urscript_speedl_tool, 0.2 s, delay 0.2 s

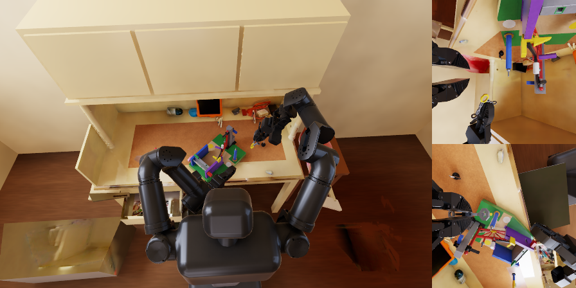R 198 992 695, -41 91 7, -89 -41 21, 7. L 76 1083 561, 69 14 71, 10 -99 10, 16. Camera 1249, -1 83 55, 100 1 0

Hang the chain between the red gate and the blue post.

speedl(in_tool([-0.031, 0.104, 0.042, 0.10, -0.19, -0.87]), a=5) # right
rq_move(255) # right
speedl(in_tool([0.002, -0.002, -0.001, 0.00, 0.01, 0.00]), a=5) # left
rq_move(208) # left
